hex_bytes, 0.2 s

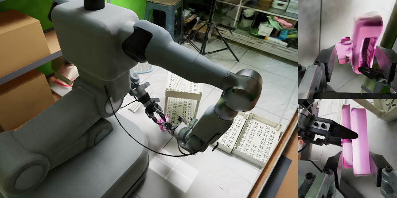R 81 896 761, -44 54 72, 65 74 -16, 36. L 78 901 791, 59 65 -48, 62 -74 -25, 52. Camera 1054, 0 67 74, 100 0 0

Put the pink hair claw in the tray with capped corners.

7EF80A7FC7F47F3803FFF800800800800800800E5A
